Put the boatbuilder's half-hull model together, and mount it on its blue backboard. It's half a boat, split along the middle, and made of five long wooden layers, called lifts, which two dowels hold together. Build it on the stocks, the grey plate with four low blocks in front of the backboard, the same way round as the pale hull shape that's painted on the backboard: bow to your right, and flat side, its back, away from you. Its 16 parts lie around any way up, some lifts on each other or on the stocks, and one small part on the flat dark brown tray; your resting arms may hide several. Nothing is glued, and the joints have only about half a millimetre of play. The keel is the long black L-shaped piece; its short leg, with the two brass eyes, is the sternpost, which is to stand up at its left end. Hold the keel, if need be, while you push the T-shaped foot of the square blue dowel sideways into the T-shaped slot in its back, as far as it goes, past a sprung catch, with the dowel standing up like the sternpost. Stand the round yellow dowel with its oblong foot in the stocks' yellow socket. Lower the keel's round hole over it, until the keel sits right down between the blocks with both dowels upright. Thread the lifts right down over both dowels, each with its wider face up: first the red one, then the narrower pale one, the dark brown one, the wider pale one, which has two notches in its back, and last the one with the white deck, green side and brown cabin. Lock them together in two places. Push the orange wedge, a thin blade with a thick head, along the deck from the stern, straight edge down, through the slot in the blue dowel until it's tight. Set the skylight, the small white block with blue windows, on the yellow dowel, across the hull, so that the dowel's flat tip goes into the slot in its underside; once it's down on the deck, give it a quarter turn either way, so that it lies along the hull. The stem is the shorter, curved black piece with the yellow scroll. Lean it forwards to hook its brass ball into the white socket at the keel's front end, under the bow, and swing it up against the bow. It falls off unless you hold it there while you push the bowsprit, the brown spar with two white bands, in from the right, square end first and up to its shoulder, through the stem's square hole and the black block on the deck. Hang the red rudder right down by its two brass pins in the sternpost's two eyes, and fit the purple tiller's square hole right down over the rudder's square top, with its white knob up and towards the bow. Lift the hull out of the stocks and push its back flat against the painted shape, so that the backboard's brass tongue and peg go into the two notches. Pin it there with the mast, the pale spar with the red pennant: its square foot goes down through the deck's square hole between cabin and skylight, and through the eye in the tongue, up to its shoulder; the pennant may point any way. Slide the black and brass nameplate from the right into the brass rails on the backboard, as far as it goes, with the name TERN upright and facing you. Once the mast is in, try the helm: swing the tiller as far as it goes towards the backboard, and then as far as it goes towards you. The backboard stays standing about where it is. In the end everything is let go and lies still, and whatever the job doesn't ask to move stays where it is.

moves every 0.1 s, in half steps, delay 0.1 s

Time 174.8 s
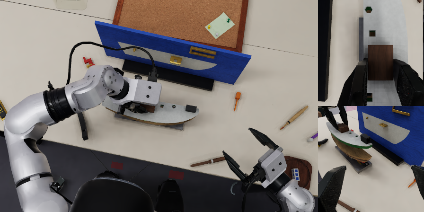C574 R543700283437520575577500564081e561658220 L492708306549586490480501402027e432667286

L502514502
L502516502
L502512502
L502512502
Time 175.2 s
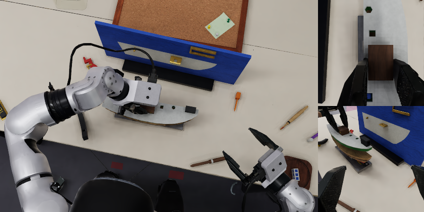C574 R543700283437520575577500564081e561658220 L491710306550586490480500402027e432668286

L502514502
L502512500
L502510502
L502512502
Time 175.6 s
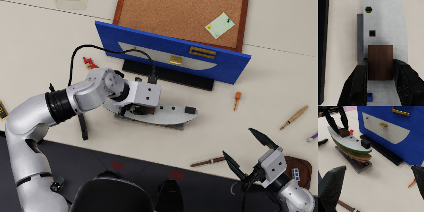C574 R543700283437520575577500564081e561658220 L491712306550586490480500402027e432669286

L502516502
L502516502
L502514502
L502514502
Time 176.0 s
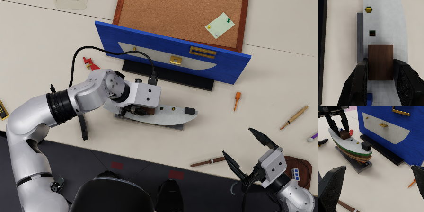C574 R543700283437520575577500564081e561658220 L492714306550586490480500402027e432670286

L502512502
L502512500
L502508500
L502506500
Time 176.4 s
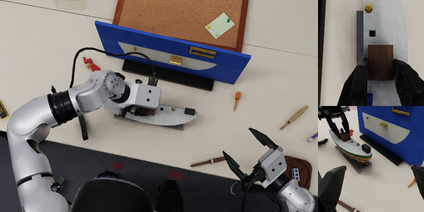C574 R543700283437520575577500564081e561658220 L492716306550586490480501402027e432671286

L500504500
L500504500
L502504500
L502504498
hold
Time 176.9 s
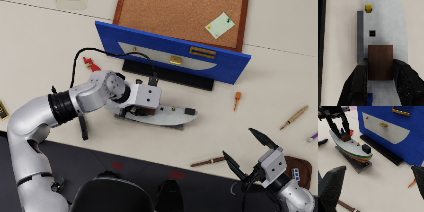C574 R543700283437520575577500564081e561658220 L492716306550586491480501402027e432671286

hold
L500502500498500500514
L500502500498500500513
L500502498498500500510
hold
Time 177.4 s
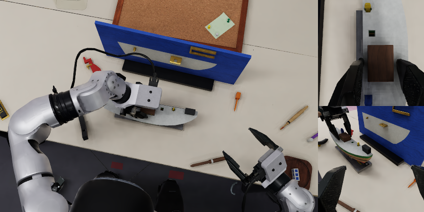C574 R543700283437520575577500564081e561658220 L492717306549586490480500402038e433671286

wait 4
L495492503
L493484504
L484470503
L482460502
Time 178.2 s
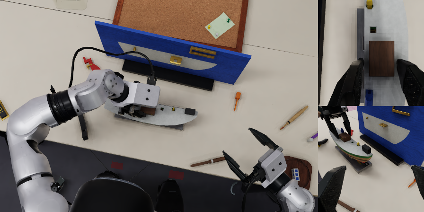C574 R543700283437520575577500564081e561658220 L490715307549587490481500402038e432670286

L480458500
L484460499
L491474498
L498486498
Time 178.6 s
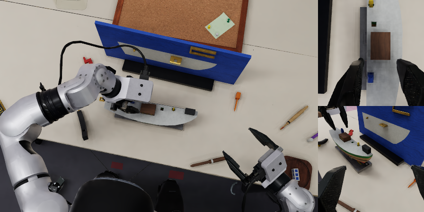C574 R543700283437520575577500564081e561658220 L487709307549587491481501402038e429667285

L503494495
L502496498
L502496500
L502496500
L502496500
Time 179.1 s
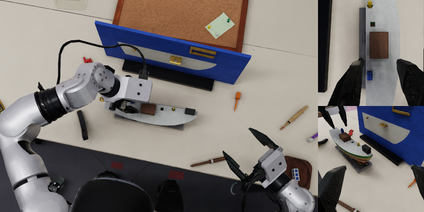C574 R543700283437520575577500564081e561658220 L486708307549587490480500402038e429666285

hold
hold
hold
hold
R505514515496508501460 L484498501500496490540
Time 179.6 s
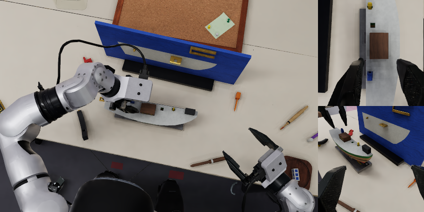C574 R543700283437520575577500564081e561658220 L487708307549586490480500402038e428666285

R508528529492516502460 L466494503502490479540
R512544545486526501464 L449490503501482467529
R517556550482530502483 L441484502501480459510
R522568565471542498493 L420478501503472446500
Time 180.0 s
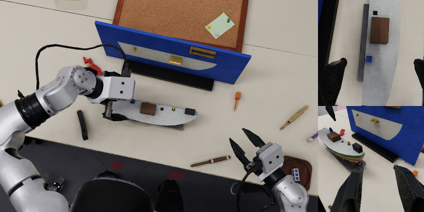C574 R544705288445522581583505555035e562662220 L478708308560580495490501401080e419667278

R526576574462552494500 L408466499508466433500
R525578570455560489500 L403452494515460425500
R521578561451560490500 L402440499521456424500
R520572555452558488500 L411438503524454431500
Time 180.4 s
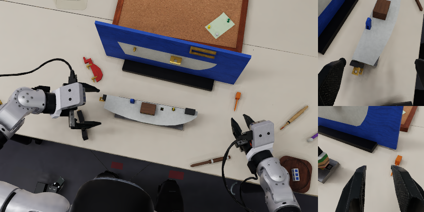C574 R548716302473541587596511524031e562670224 L459707305582556512514500401081e404665260

R521568553455558489500 L419442503524458440500
R519558541461548490500 L433458502517466457500
R520550528465542491500 L443474500510474471500
R518536519472534492500 L465490499505484487500
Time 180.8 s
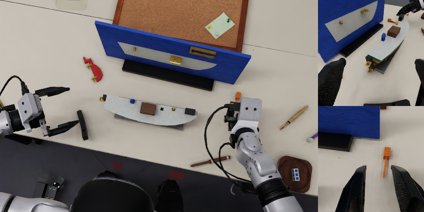C574 R550727312503562579599507491031e560678235 L446699305590524536537502407081e402660253

R510528518478528492500 L480502500499490496500
R506514511487518495500 L487508499
R504504507495508497500 L489512498495496503500
R501494504 L489512496495496503500
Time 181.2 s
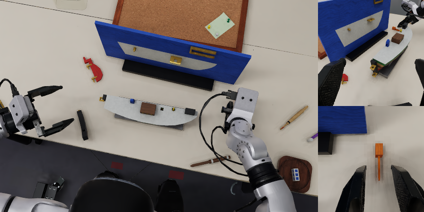C574 R552732314517571568597500476031e558682242 L444697305590518541541503409081e402660252

R495492507 L491514496495498503500
R493490508 L493510497
R493490508 L496506499
R493492508 L498506498
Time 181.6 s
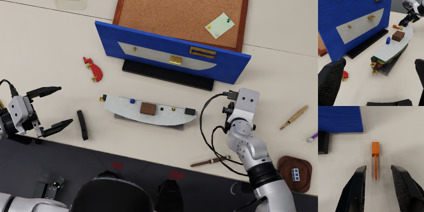C574 R553732313518571568597500475031e558682242 L443698305589520541542502409081e402660252

R495492507 L498504498
R497494505
R498496502
hold
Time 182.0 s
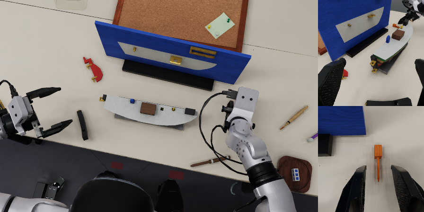C574 R552731314517570569597500475031e557682242 L443698305589521541542501409081e402660252

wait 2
R504512511
R509520521
R517524523498500498500
R517518513
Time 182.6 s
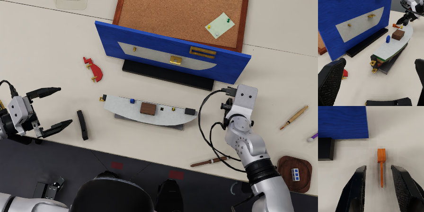C574 R552733317516570569597502475031e556683244 L443698304589521541542501409081e402660252

R514518509
R510516508
R508516510
R510514508
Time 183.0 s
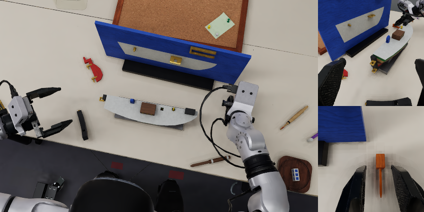C574 R553735319516571568597501475031e555684247 L443698304589521541542501409081e402660252

R510514508
R508514510
R506512509
R509506504
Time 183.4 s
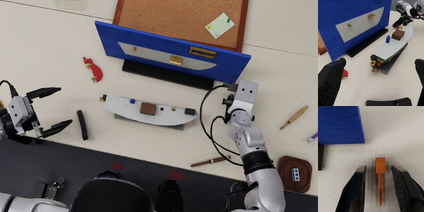C574 R554738321516571568597501475031e553685248 L443698304589521541542501409081e402660252

R506502501
hold
hold
R502500502500500498469
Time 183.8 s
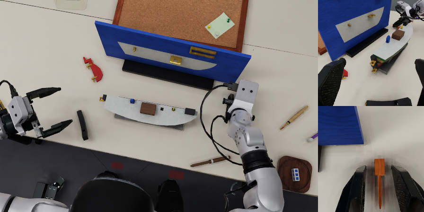C574 R554738321517571568597501475031e553686249 L443698304589521541542501409081e402660252

R502500502500500498469
R502500500500500500483
R500502500500500500490
R500500500500500500490
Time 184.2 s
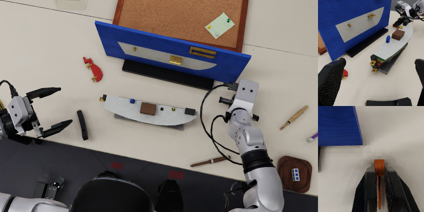C574 R555738321517571568597500475010e553685249 L443698304589521541542501409081e402660252

R502502500500500500490
hold
hold
hold
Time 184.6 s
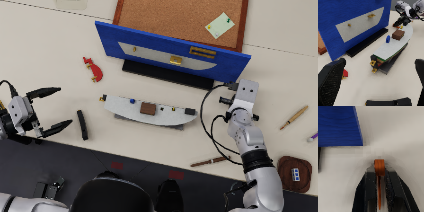C574 R555738321517571568597501475010e553685249 L443698304589521541542501409081e402660252

hold
R500494498
R499488496
R489470498500496500490
R480458500502492500490
R468442503502486502490
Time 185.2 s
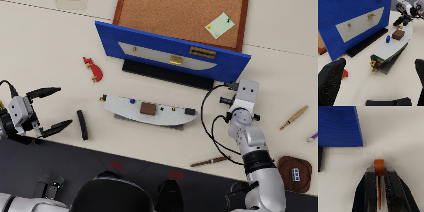C574 R555735321517571569597499477010e554684249 L443698304589521541542501409081e402660252

R462432506502482502490
R427426512504462501490
R393426517504444501490
R364440517502428500490
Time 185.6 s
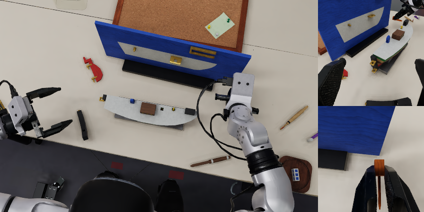C574 R546724323506569572600499492010e555679249 L443698304589521541542501409081e402660252

R361456511502422498490
R357476508497422497490
R357484510498426498490
R358488514498432498490
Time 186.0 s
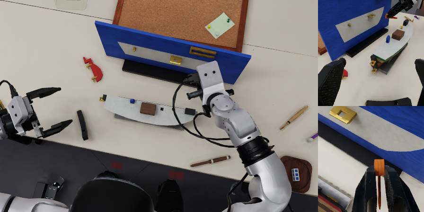C574 R521715326472567569592499538010e552675256 L443698304589521541542501409081e402660252

R368490514499440496490
R367488510503444495490
R366488504503446497490
R367492490503444497490
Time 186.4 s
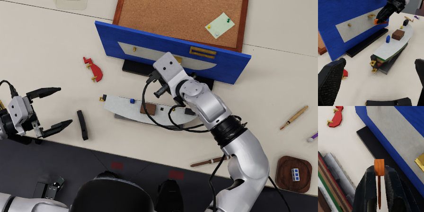C574 R495713327449568553571498571010e541673266 L443698304589521541542501409081e402660252

R368496477502442498490
R392506462499444496490
R413510455497448497490
R442514457497458495490
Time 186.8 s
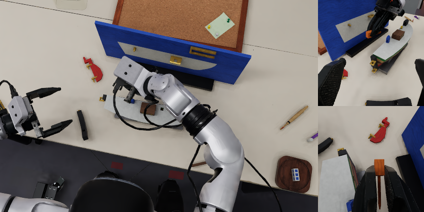C574 R473713322434568532542498591010e529672273 L443698304589521541542501409081e402660252

R457512460495464495490
R469508468497472497490
R476506472497478497490
R485502485500486498490
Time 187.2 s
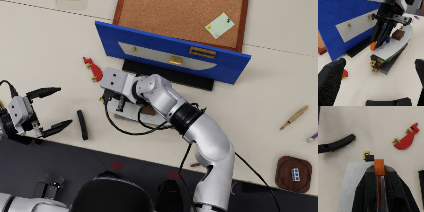C574 R466716315431571516522499597010e525672274 L443698304589521541542501409081e402660252

R491498494500494500490
R494494499
R496494501
R496494501
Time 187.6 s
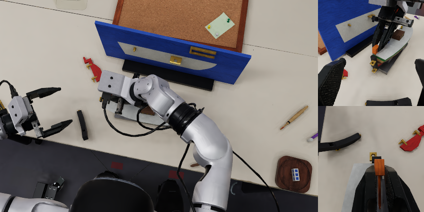C574 R465716314431571513518500598010e524672274 L443698304589521541542501409081e402660252

R496494501
R496494501
R496496501
hold
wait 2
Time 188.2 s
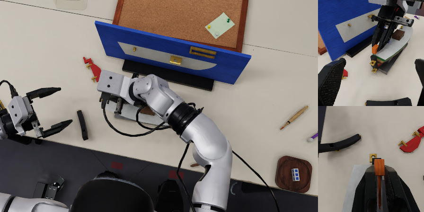C574 R464716314431571513518499598010e524672274 L443698304589521541542501409081e402660252

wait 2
R503502497498498500490
R509502496496498501490
R513504493494498501490
R515508495494500501490
R513508495
R511508494
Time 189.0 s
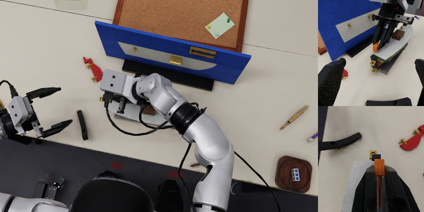C574 R466716314430571512518501598010e525671274 L443698304589521541542501409081e402660252

R507506492
R503506493
R501506496
R503506497
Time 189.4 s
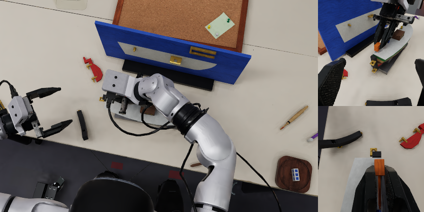C574 R467716313430571511518502598010e526672274 L443698304589521541542501409081e402660252

R503506497
R502504498
hold
hold
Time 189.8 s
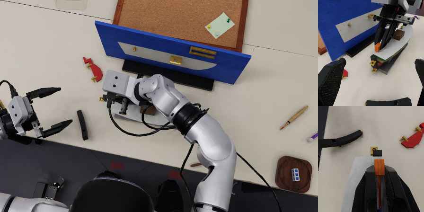C574 R467716313430571511518502598010e526672273 L443698304589521541542501409081e402660252

hold
R502502498496500499490
R502502498494498499490
R503502497
R506500499
R506498501
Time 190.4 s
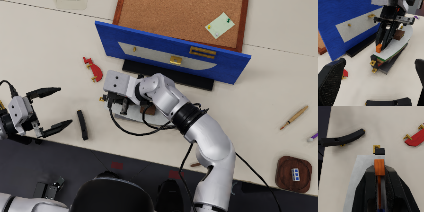C574 R468717312430571508517506598010e525672274 L443698304589521541542501409081e402660252

R506498501
R505500497
R508500498
R507500496
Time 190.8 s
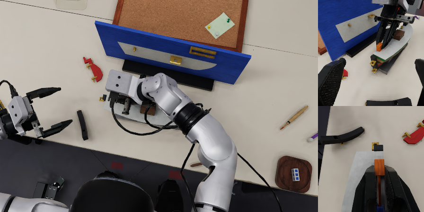C574 R469717312430571508517506598010e526672273 L443698304589521541542501409081e402660252

R508500498
R508500498
R508500498
R509500496
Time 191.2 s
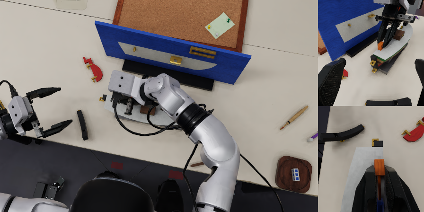C574 R471717312430571508517506598010e528672273 L443698304589521541542501409081e402660252

R511502496
R509500496
R510500498
R506500499
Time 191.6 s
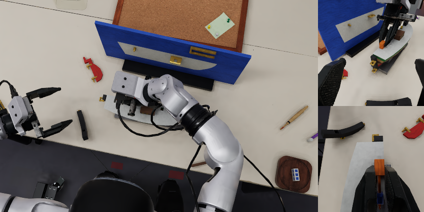C574 R472717312430571508517506598010e530672272 L443698304589521541542501409081e402660252

hold
hold
hold
R500500500502500500514
R500500500502500500513
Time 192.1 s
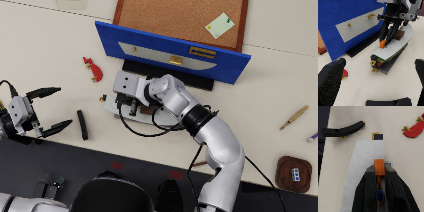C574 R473717311430571508517506598011e530672272 L443698304589521541542501409081e402660252

R500500500500500500510
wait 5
R504496499
R506492501
R514486499
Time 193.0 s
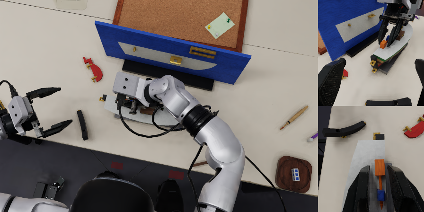C574 R473717311430571508517506598022e531672272 L443698304589521541542501409081e402660252

R518480496
R520476496
R515476495
R507484494
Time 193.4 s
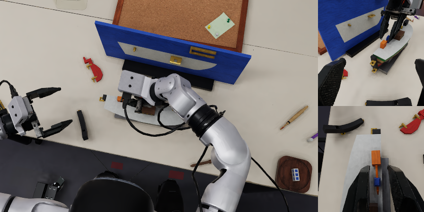C574 R477714311431572509518505598022e533670271 L443698304589521541542501409081e402660252

R501490496
R497494497
R500494498
R500494500
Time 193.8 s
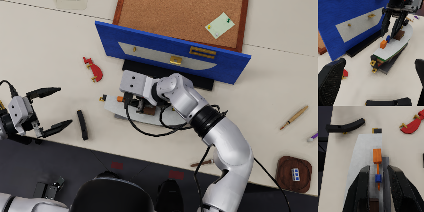C574 R477713311431572508517505598022e534670271 L443698304589521541542501409081e402660252

R500494500
hold
hold
hold
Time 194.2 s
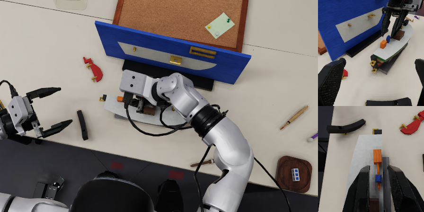C574 R477713311430571508517506598022e534669271 L443698304589521541542501409081e402660252

hold
R500498498507492494530
R498494498512484489530
R497494497521474483517
R497496497524468480500
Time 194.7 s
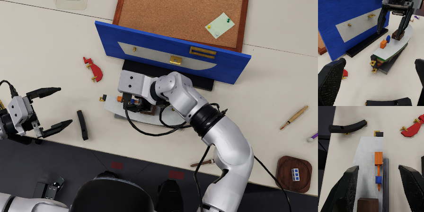C574 R477711311432573507512502599050e533668272 L443698304589521541542501409081e402660252

R496496493531454473500
R498494490534444466500
R499498488536438460500
R504502489534440458500
